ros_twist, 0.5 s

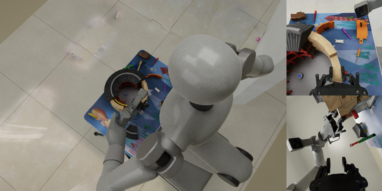R 145 -62 158, 44 90 1, -37 20 -91, 30. L 259 -13 101, 6 -72 -70, -100 -8 0, 20. Camera 14 285 1431, 19 -23 -95, -78 -63 0

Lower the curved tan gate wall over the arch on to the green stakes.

right_twist: {linear: {x: 0.000, y: 0.000, z: 0.000}, angular: {x: 0.00, y: 0.00, z: 0.00}}
right_gripper: {position: 0.030}
left_twist: {linear: {x: 0.001, y: -0.001, z: -0.014}, angular: {x: 0.00, y: 0.00, z: 0.00}}
left_gripper: {position: 0.000}
